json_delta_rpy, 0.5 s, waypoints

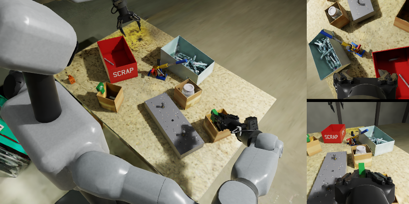R 573 -261 189, 30 81 -50, 94 -35 0, 18. L 622 362 294, 21 -20 -96, -81 51 -28, 88. Camera -48 -480 1045, 43 44 -79, 71 -70 0

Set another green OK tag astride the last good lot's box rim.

{"right": {"position": {"x": -2.1, "y": -0.2, "z": -24.2}, "rotation": {"roll": -0.1, "pitch": 0.1, "yaw": 0.0}, "grip": 0.00}, "left": {"position": {"x": -0.3, "y": -0.1, "z": -0.3}, "grip": 1.00}}
